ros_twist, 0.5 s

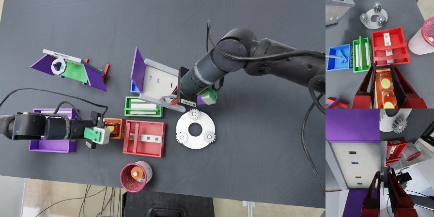R 393 -139 170, -25 60 -76, -95 1 32, 11. L 307 61 111, 0 -60 -80, -97 20 -15, 29. Camera 297 -210 676, 13 19 -97, 1 -98 -19

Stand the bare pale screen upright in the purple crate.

right_twist: {linear: {x: 0.058, y: 0.046, z: 0.049}, angular: {x: 0.22, y: 0.97, z: -0.48}}
right_gripper: {position: 0.000}
left_twist: {linear: {x: 0.127, y: -0.101, z: 0.171}, angular: {x: 0.61, y: -0.98, z: -0.66}}
left_gripper: {position: 0.030}
